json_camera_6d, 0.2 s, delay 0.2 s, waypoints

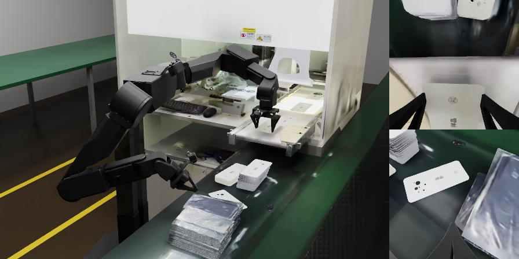R 0 217 1657, 74 60 28, 8 35 -93, 0. L 308 -5 1996, 0 94 34, -86 -18 48, 71. Base. Camera 852, 0 -94 -34
{"right": {"position": [0.000, 0.217, 1.657], "rotation": [0.664, -0.717, -0.213, 0.075, 0.348, -0.935], "gripper": 0.000}, "left": {"position": [0.308, -0.005, 1.996], "rotation": [-0.512, 0.295, -0.807, -0.859, -0.176, 0.480], "gripper": 0.071}, "base": [0.000, 0.000, 0.000]}

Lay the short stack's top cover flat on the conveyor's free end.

{"right": {"position": [0.000, 0.217, 1.657], "rotation": [0.669, -0.713, -0.211, 0.084, 0.355, -0.931], "gripper": 0.001}, "left": {"position": [0.309, -0.002, 2.005], "rotation": [-0.498, 0.308, -0.810, -0.867, -0.169, 0.469], "gripper": 0.067}, "base": [-0.001, 0.001, 0.000]}
